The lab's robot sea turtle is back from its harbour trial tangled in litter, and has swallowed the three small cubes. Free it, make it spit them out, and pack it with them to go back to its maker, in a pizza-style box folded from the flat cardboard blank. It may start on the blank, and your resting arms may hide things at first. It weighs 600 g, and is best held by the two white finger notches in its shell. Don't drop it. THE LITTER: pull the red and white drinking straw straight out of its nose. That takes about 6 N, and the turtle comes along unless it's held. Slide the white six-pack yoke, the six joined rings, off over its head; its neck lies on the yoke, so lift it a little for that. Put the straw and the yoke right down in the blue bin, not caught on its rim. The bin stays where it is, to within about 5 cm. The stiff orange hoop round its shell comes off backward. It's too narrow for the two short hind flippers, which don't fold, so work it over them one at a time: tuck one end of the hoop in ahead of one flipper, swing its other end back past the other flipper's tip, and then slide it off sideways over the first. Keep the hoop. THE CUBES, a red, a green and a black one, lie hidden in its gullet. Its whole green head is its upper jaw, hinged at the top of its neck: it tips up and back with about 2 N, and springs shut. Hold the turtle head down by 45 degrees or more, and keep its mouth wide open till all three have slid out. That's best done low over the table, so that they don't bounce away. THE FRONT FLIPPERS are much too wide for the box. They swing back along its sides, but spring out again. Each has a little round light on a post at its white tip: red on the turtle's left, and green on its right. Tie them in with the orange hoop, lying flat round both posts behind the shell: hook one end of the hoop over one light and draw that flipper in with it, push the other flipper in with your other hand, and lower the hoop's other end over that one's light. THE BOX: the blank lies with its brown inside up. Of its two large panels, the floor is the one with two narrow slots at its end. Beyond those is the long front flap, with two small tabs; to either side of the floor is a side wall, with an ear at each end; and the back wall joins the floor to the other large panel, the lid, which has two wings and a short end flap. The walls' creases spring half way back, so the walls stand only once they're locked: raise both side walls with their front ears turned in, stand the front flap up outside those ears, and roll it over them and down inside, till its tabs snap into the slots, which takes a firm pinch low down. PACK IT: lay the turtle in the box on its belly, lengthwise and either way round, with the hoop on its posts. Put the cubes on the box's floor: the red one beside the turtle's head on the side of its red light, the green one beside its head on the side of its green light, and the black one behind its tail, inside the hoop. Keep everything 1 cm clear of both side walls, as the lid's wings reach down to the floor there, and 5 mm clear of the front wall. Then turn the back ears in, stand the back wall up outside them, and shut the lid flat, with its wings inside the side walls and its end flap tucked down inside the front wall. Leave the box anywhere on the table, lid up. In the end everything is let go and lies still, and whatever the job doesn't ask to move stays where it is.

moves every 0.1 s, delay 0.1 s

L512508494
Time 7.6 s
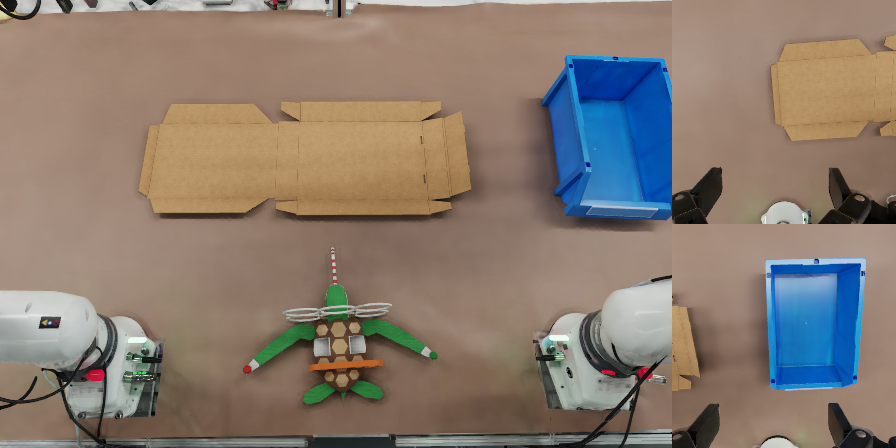C569 R648639408504599488600495496086e639592300 L382636394502600493600498498085e376590281

L523515488
L534522483501499500500
L530517483
L531517479503498499500
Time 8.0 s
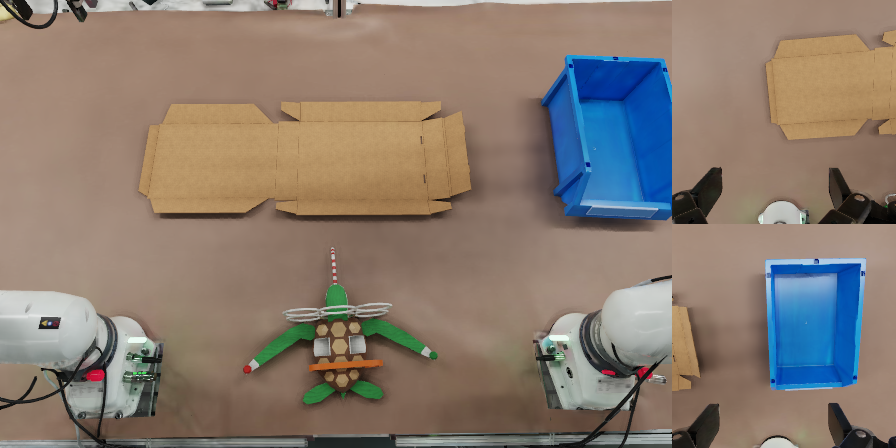C569 R648639408504599488600495496086e639592300 L387641393501600491600499497085e377590280

L531517476503498499500
L535520474503497499500
L529516477503498499500
R490506490499504500500 L530517477503498498500
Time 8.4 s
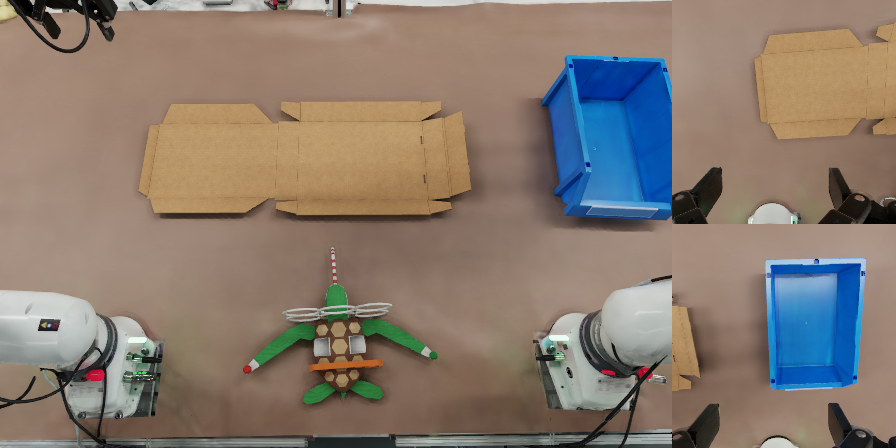C569 R648639408504599488600495496086e639592300 L398647387500600492600500498085e378590275

R480512481499507501500 L532517477503498498500
R470516471498510501500 L536520475503497498500
R472512473499509501500 L529515479503497498500
R470512469500509502500 L530516477503498498500
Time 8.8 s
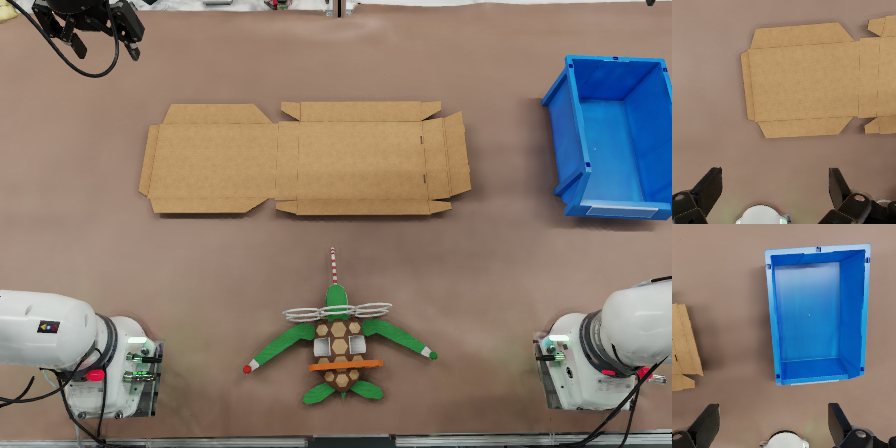C569 R644643405504599485599494490086e639592298 L406652383500600493600500498085e378590271

R468512467501511502500 L531516476503498498500
R465515464500512502500 L535518474503497498500
R472512470501510502500 L528514478502497498500
R471513469501510502500 L529514477502498498500
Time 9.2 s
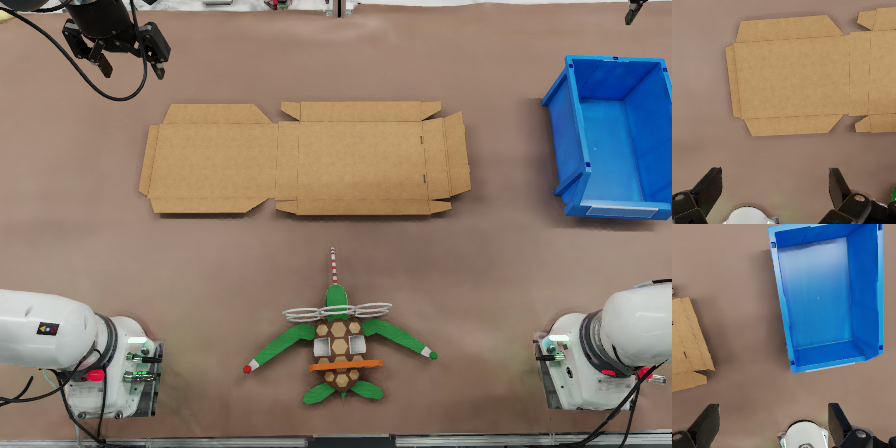C569 R636647397502598483598494481086e638590292 L415658378500600494600500499085e379590267

R470515468501511502500 L531515477503498498500
R466517465500512502500 L535517475503498498500
R472513471500510502500 L528513478503498498500
R471513470501510502500 L529513477502497498500
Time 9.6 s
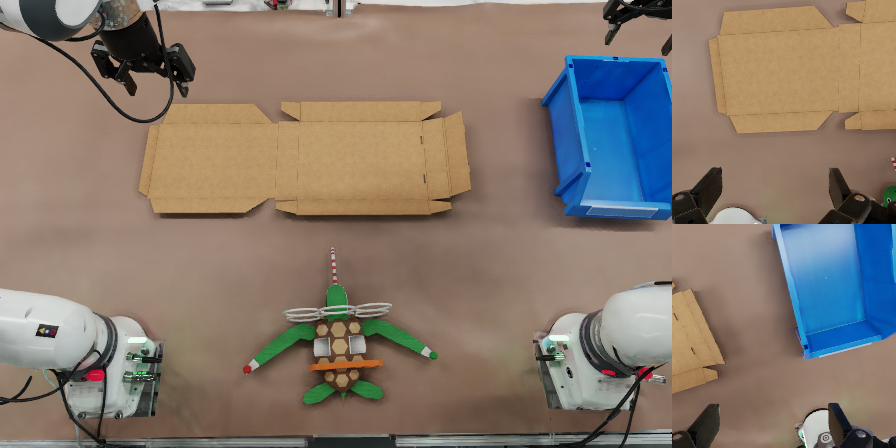C569 R628652389500598481596494472086e637589285 L424663373500600495600500499085e379590265

R470514469501511502500 L530513476502497498500
R466516466501512503500 L534515474503497498500
R473513471501510502500 L527512478503498498500
R472513470501510502500 L528512477503498498500
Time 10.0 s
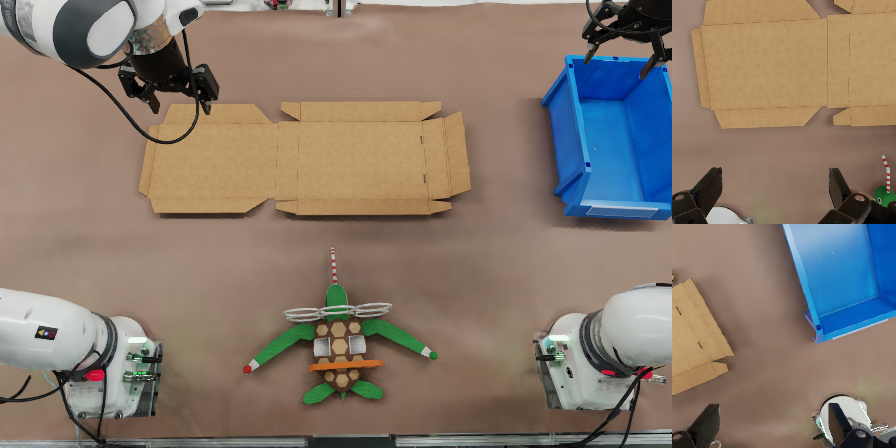C569 R619657380497598479592495462086e637589278 L435669367500600496600500500085e380590263

R471513469501511502500 L529512476502497498500
R466516466500513503500 L533514474502497498500
R473512472501510502500 L526511478502498498500
R473513471501511502500 L527512477502498498500
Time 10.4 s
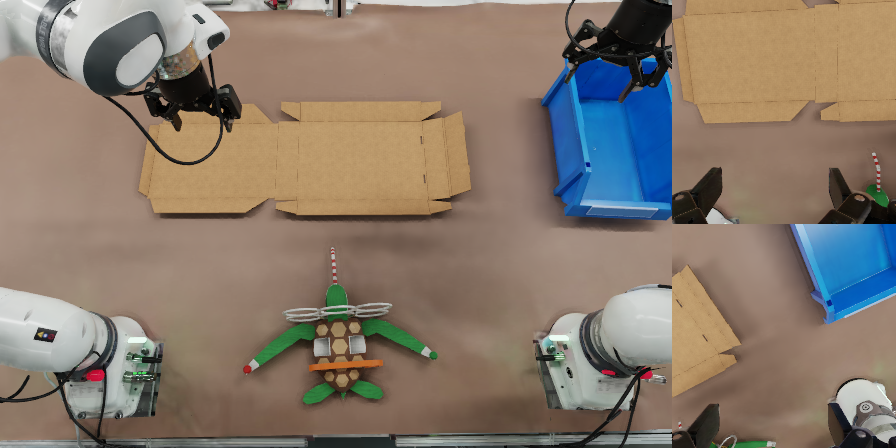C569 R611662372494597478588495454086e636589271 L444674361499600497600501500085e381591261

R471513470501512502500 L528513475502497498500
R467515466501513503500 L532516472502497498500
R474512472501510502500 L525512477502498498500
R473513472501510502500 L525513475502498498500
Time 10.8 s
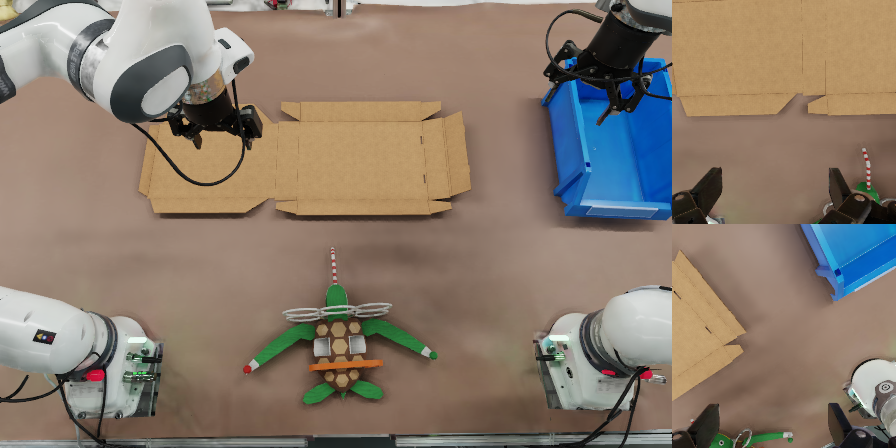C569 R603666365491597477584495445086e636590265 L452679354499600498600501501085e381591260

R471513471501511502500 L525514474502498498500
R466515468501513503500 L529516470502497498500
R473512474502511502500 L523512475501497498500
R473513473502511502500 L523513473501497498500
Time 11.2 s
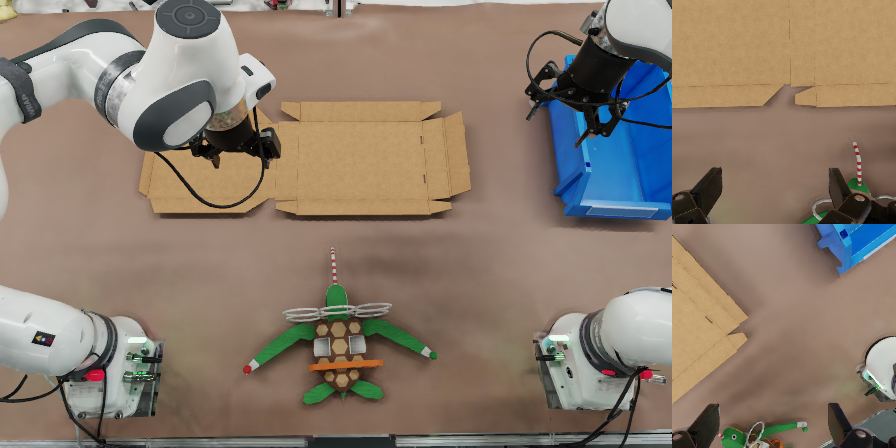C569 R596670358488596477579495439086e636591260 L459683348499600499600501502085e382591259

R471513472502512503500 L523514471501498498500
R466515470501513503500 L526517467501498498500
R473512476501510502500 L521514473501498498500
R473512476502510502500 L520514471501498498500
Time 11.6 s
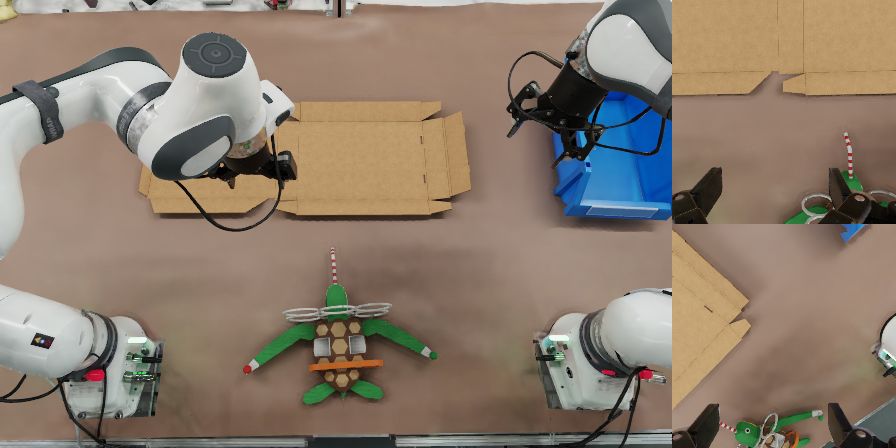C569 R587675351484596477572496431086e636593255 L466688340499600500600501502085e383591258

R470513475502512503500 L520515470501497498500
R465515473501513503500 L523518465501497498500
R473511477501511502500 L519514471501497498500
R473512477502511502500 L519515470
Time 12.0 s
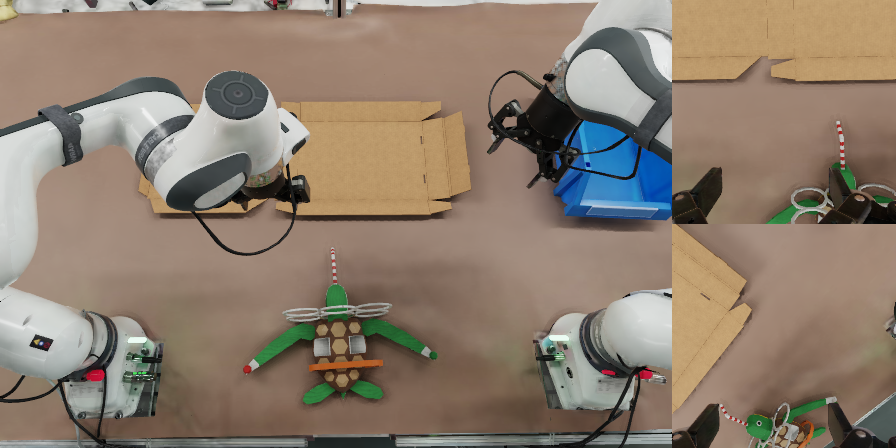C569 R578679345480595478566496425086e636594250 L472692331499600501600501503085e383592257

R470512477502512503500 L520516469500498498500
R466514474502513503500 L523518465500498498500
R474511478502510502500 L519515471
R475512477502511502490 L520517470499498498500
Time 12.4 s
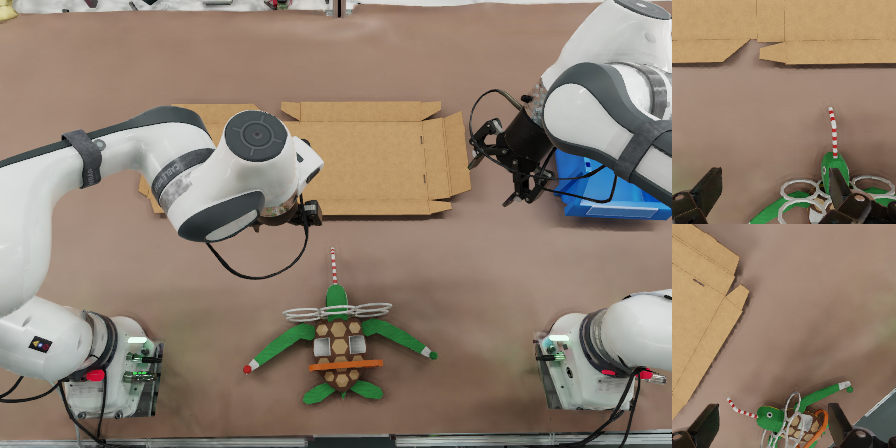C569 R569684338477595479558497419086e636596246 L477697323499600503600501503085e384592256

R473512475501512503490 L521518468499497498500
R469514472501513503490 L523521464499497498500
R476511477502511502500 L519517470499497498500
R477511476502511502494 L519518470499498499494
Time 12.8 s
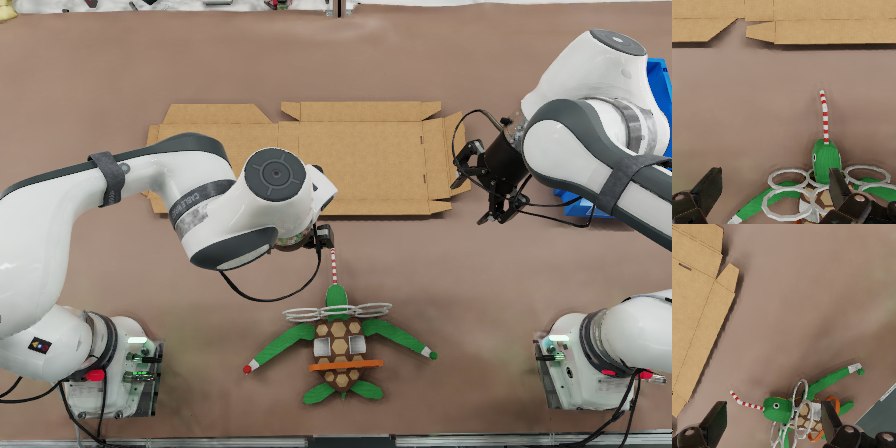C569 R560688331473594481550497414076e637597243 L482702314499600503600501504085e385592257

R476512474502512503494 L520518469500498499494
R473514470502513503494 L522521466500498499495
R480511476502511502500 L518517474
R481511474503511502494 L517518475
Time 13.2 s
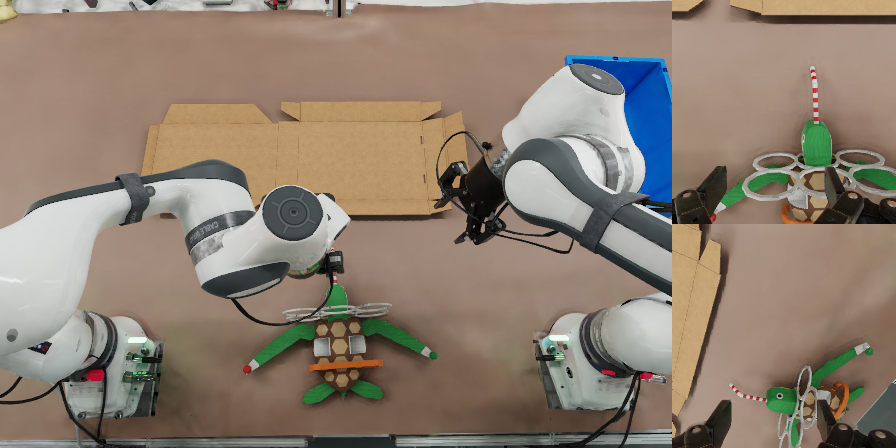C569 R552693323470594483542497409070e638599239 L488708303500600503600500506079e387592259

R479511473503512503494 L518520475502498500500
R476513469502514504494 L521522471
R483510475502511503500 L518518477
R484511474503511502489 L520518476500499499494
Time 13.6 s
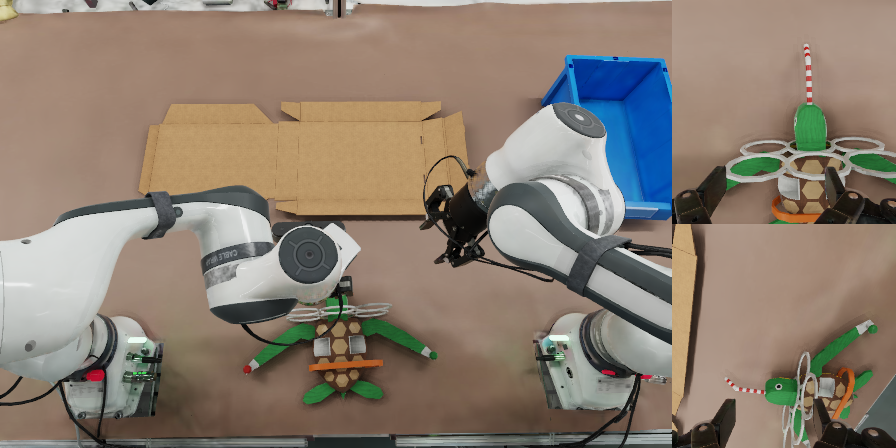C569 R545698315467593485533497406064e640601235 L492714294499600505600500507080e390592263

R483511473503512503489 L522518476500499499494
R480512471502513503489 L524519472500498499494
R485510476502511503500 L522516474
R487508479503510503487 L522515474496498499500
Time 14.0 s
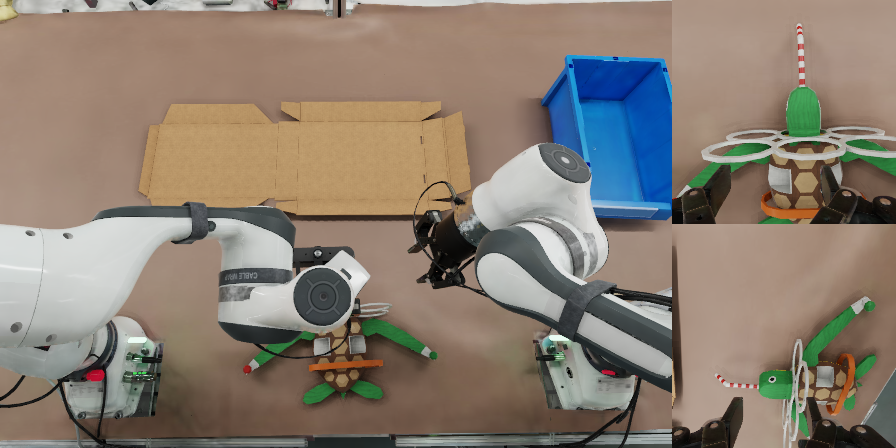C569 R538703304464593489523498403053e642604231 L496720286499600509600500507073e395592274

R489506483502509503487 L520513479496499499500
R490505485502508503488 L518512480497499499500
R492504487502508502500e506515481 L515510481
R493503489502507502500e505515482 L513508485
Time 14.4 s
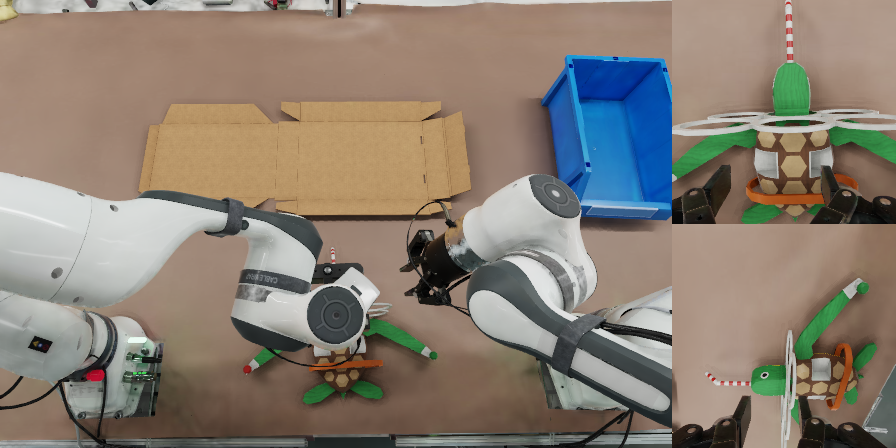C569 R535705299463592491517498402040e643605229 L500724281500600506600500508073e399594285

R495501492502506502500 L511506489
R495500494502506502500 L510504493
R496499495502505503500 L509504494
R495499495502505503500 L508503495
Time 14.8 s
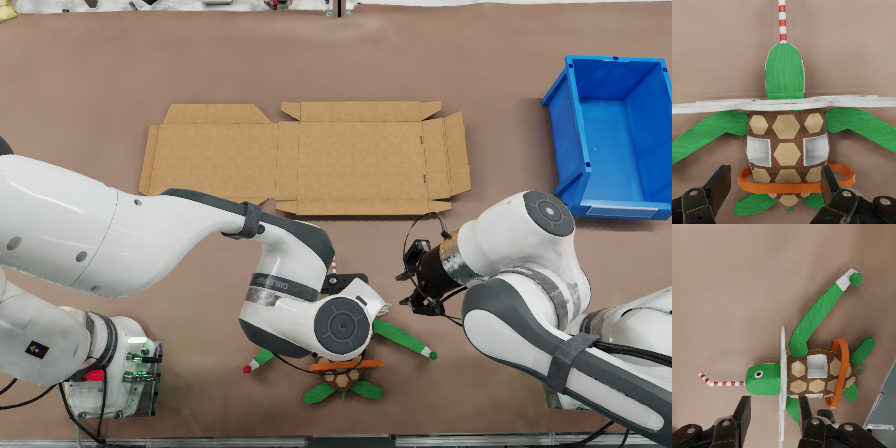C569 R532707296462592493513498401040e643607227 L502727276500600504600499508073e403596290

R495499495502505502500 L508504494
R497499496502505502500 L507502496
R498497498502504502500 L506501498
R498496499502503502500 L505500501
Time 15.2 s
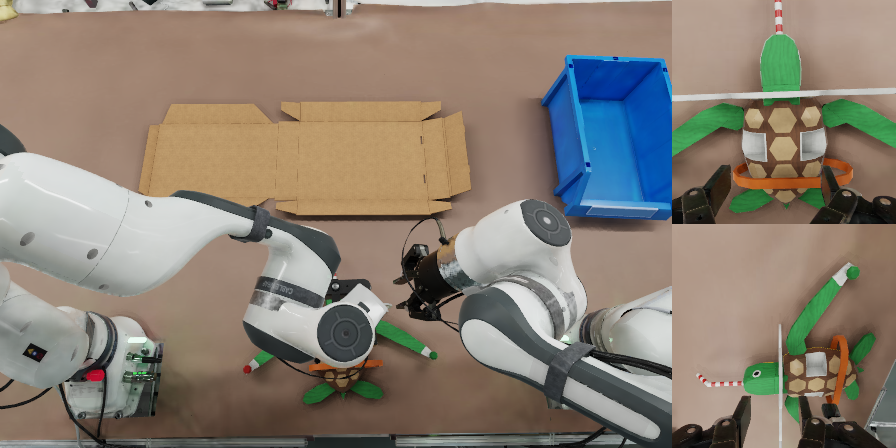C569 R532708294462592494511498401040e643607227 L503728274500600504600499508074e405597292

R499495500502503502500 L504499502
R499495500502502502500 L504499503
R499495500502502502500 L504499502
R499495500502502502500 L503499502
R499495500502502502500 L503499502
R499495500502502502500 L503499502
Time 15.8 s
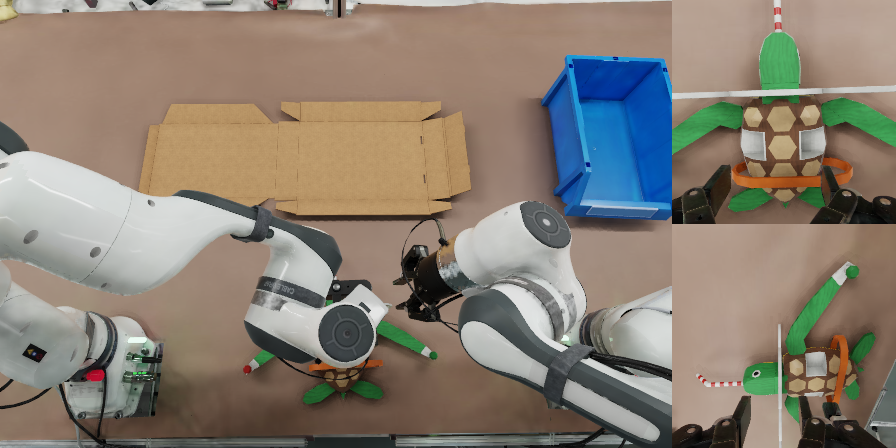C569 R531708294462592494511498401040e643608226 L504728274500600504600499508074e405597292

R500495500502502502500 L503499502
R501497500 L503499502
R502499501 L503499501
R503501501 L503499501
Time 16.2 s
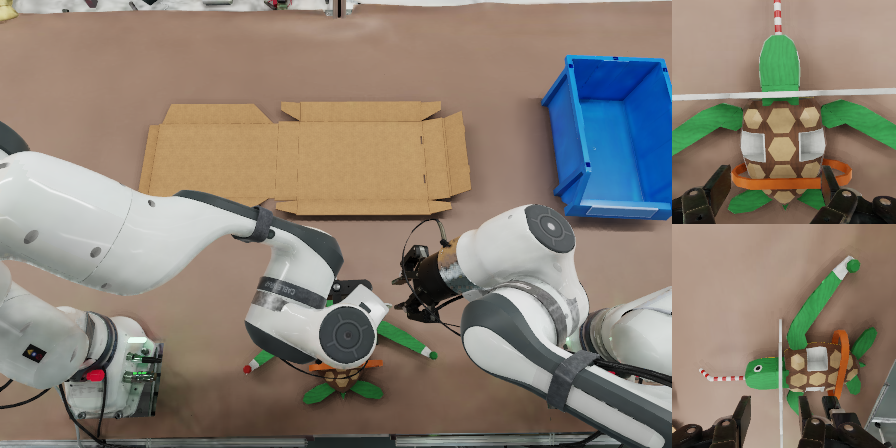C569 R531707294460591496510500400040e644609225 L504728275500600505600499508074e405597292

R502501501 L502500500
R502501501
R501501500
R502501500
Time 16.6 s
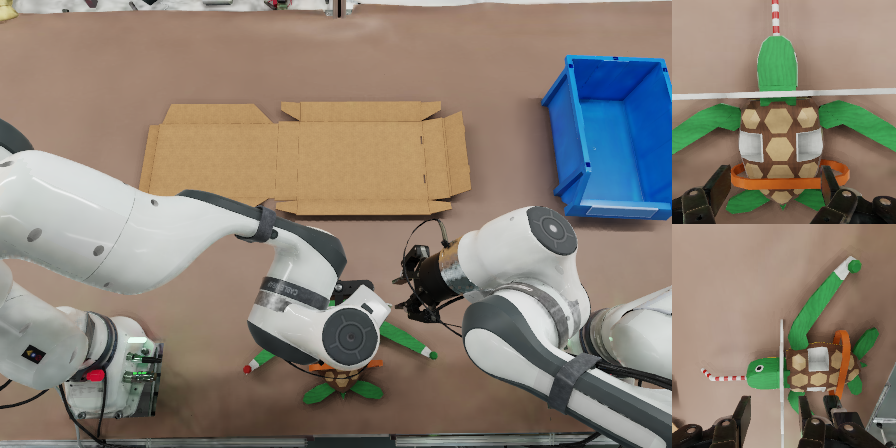C569 R531707294460591497510500400040e645610224 L504727275500600505600500508074e406598293

R502501500
R502501500
R501501500
R501501500
R498511499 L500510501
R494520498 L500520501
R491529498 L500530500
R489534499 L500536497
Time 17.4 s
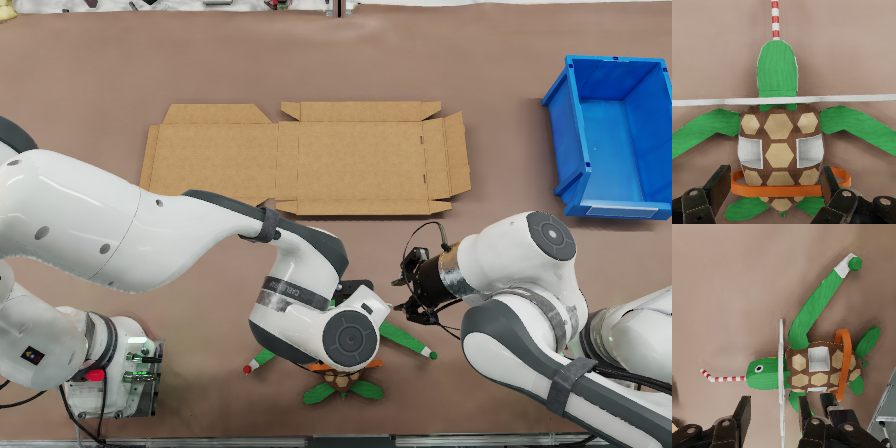C569 R530710294459591499508502400040e643610224 L504731276499600508600500508074e408599294

R487532500497499499500 L501538496
R487527500496498499500 L501535496
R486518499495497500500 L502526496
R485514498495497500500 L503520496
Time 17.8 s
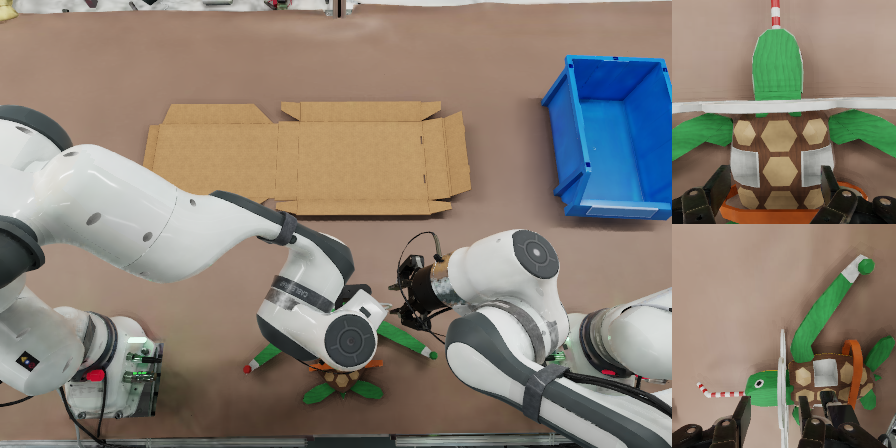C569 R530718294460592501506503400040e639609225 L503741276498600507600501508074e413603299

R485512498496497501500 L504514497
R486510498497497501500 L504509498
R486510498497497501500 L504508498
R487509497497497501500 L504508498
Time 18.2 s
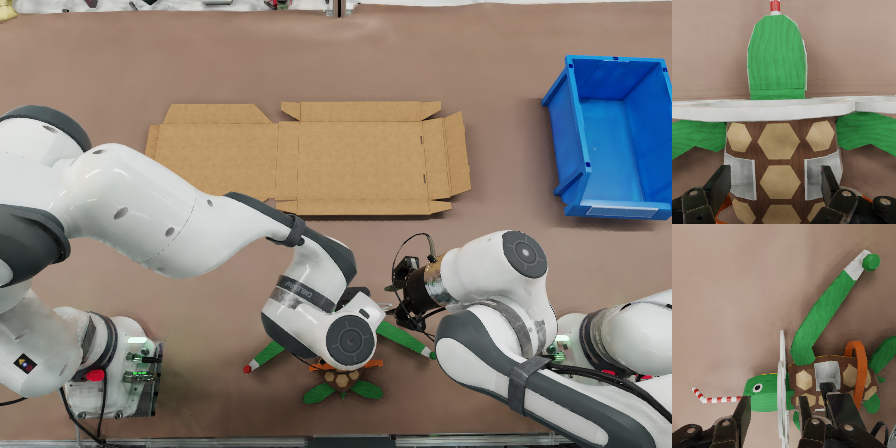C569 R528721294461592500505502400040e634606228 L503746276498600506600501509074e416606301

R487509497497496501500 L504507498
R488506497497496501500 L504508497
R489504498496496501500 L504508497
R489502498496497502500 L504508497
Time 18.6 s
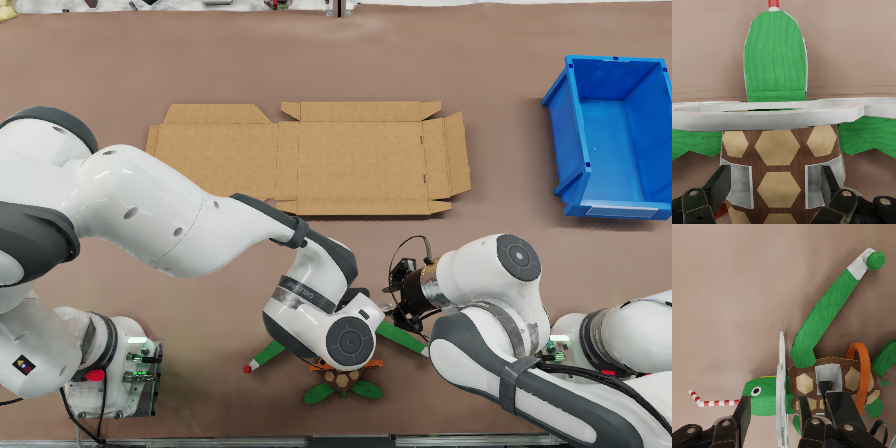C569 R527723294461592500506503400040e632606229 L503749277498600507600501508074e418607302

R490501498496497502500 L504506497
R490501498497497501500 L504503497
R491501497497497501500 L504500497
R491501498497497501500 L504498497
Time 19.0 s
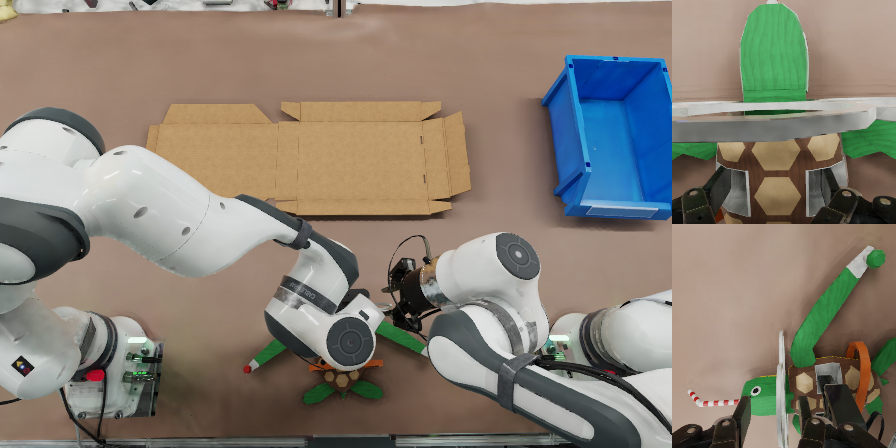C569 R527723294461592500506502400040e632605230 L503751277498600506600501509074e419608303

R491501498497497501500 L503498498
R491501498497497501500 L503498498
R491501498497497501500 L503498497
R491501498497497501500 L503498497
R492501498497497501500 L503498497
R494502498497498501500 L503498498
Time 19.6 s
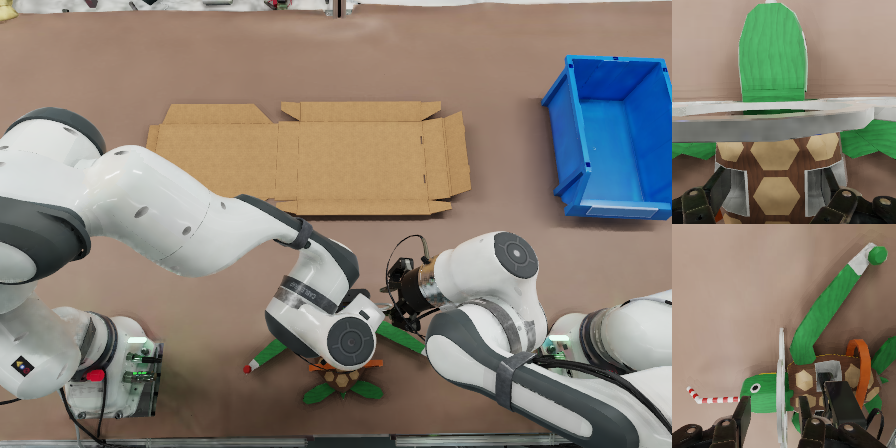C569 R526723294460592499507502400040e631605231 L504751277498600506600501509074e419609303

R497502498 L503498498
R499502497 L502499498
R500501497 L501499499
R500500497
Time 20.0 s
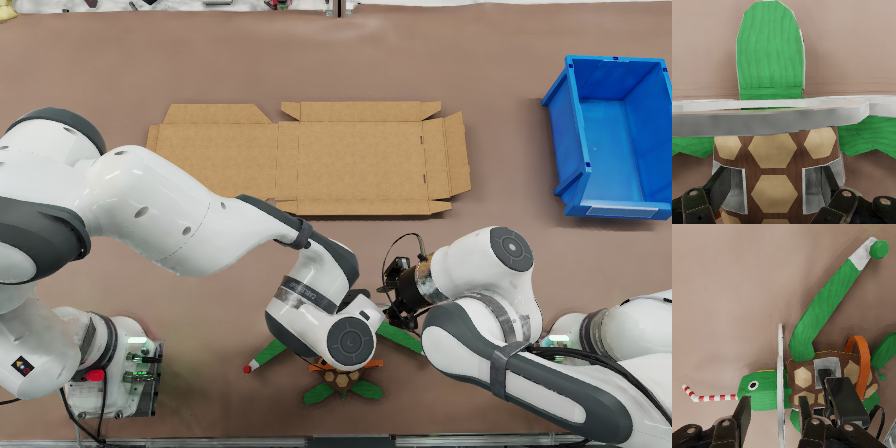C569 R525723294460592497508500400040e629603234 L504750276499600506600501508074e419609303

R500500498
R500500498
R501500498
R501500498
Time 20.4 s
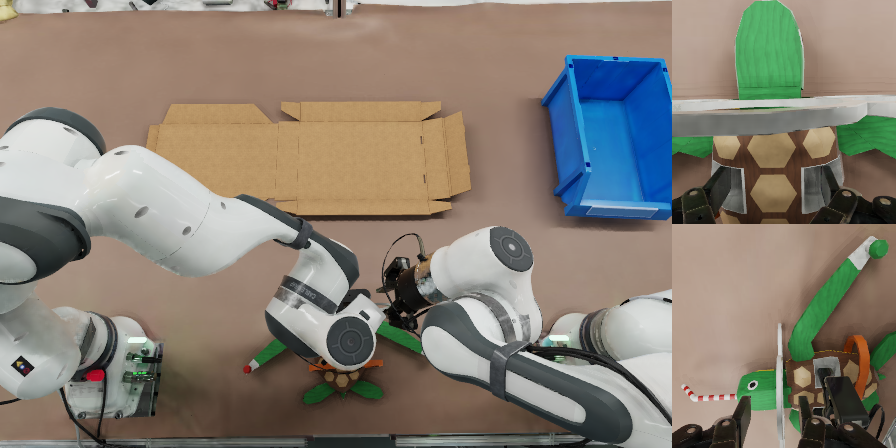C569 R525723294460592497508500400040e629603234 L504750276499600506600500509074e419609303

R501500498
R501500498
R501500498 L498499500
R501500498 L498499500
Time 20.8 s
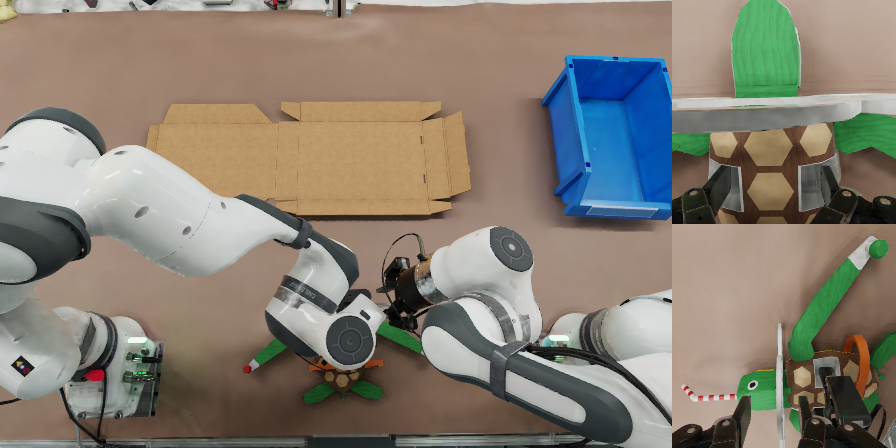C569 R525723294460592497508500400040e629603234 L505750276500600505600500509074e419609303

R501500498500499500460 L498499501501500500460
R501501498500500500460 L498499501501500500460
R501501498500500500460 L498499501501500500460
R501501498500500500476 L498499501501500500460
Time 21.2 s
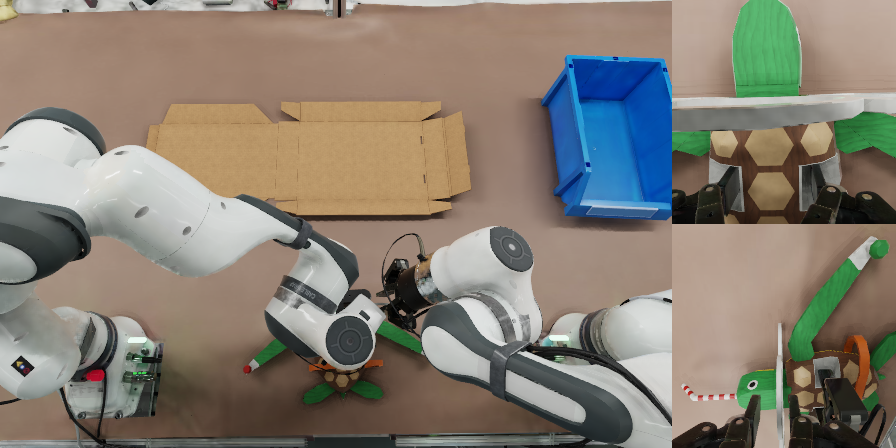C569 R524723294460591496508500400008e629603234 L505751276500600505600500508046e419609303

R501501498500500500492 L499498501501500500460
R501501498 L499498501501500500460
R501501498 L499498501501500500460
R501501498 L499498501
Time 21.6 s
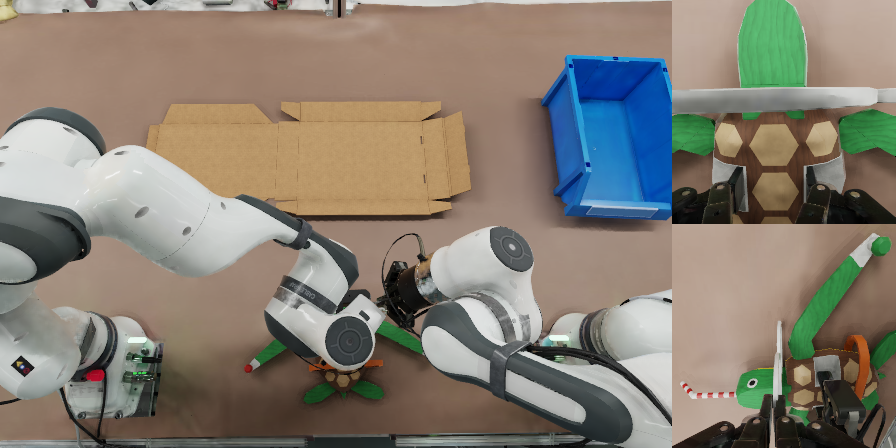C569 R524723294460591497508500400004e629603234 L505751276500600505600500508046e419609303

R501501498 L499499501
R501501498 L499498501
R501501498 L499498501
R501501498 L499498501
R501501498 L499499501
R501501498 L499498501
R501496499 L499494501500500500490
R501492501 L499489501499500500490
R501488502 L499485502498500500490
R501484503 L499480502496500500490
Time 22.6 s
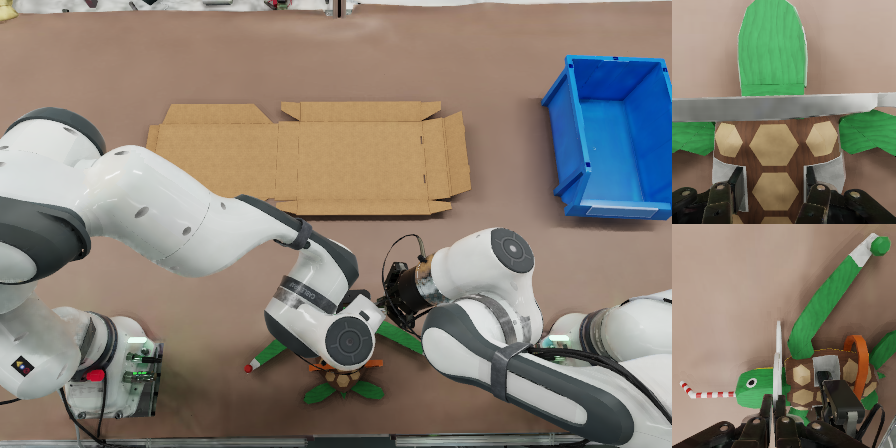C569 R525723293459591497508500400004e630603234 L505750276500600505600500508046e419608303

R501485504 L498476503495500500490
R500486505 L498474505495500500490
R501488506 L498478506497501500490
R501490506 L499481504
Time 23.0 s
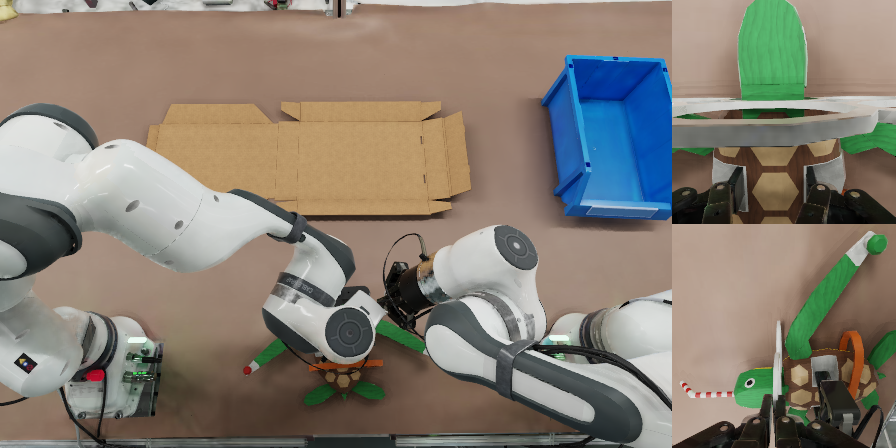C569 R524721293458591495508498400004e631602234 L504748276500600502599500510046e417607304

R502492513502500497497 L500484502
R501493520502499497497 L500485501
R501493527502499497497 L501485500
R500493533 L501485501
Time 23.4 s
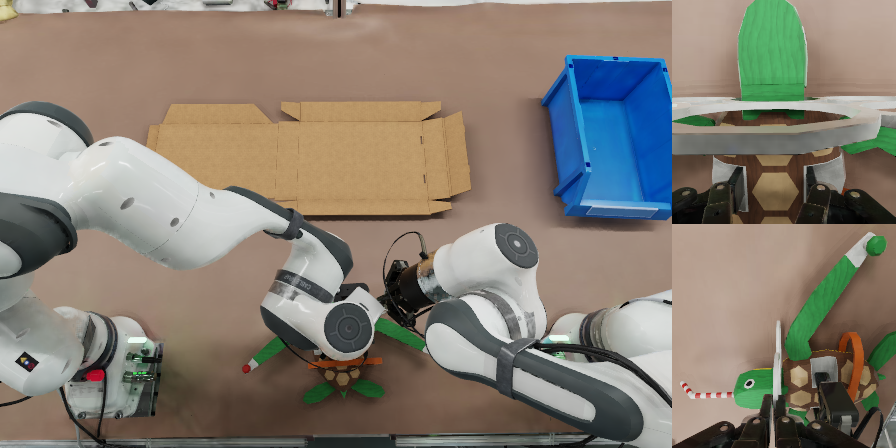C569 R524721295458591496508499400004e630602235 L504747276500600501599500510046e416607304

R499494536 L501485500
R498494536 L501486500
R498495537 L500486499
R498496536 L500487499
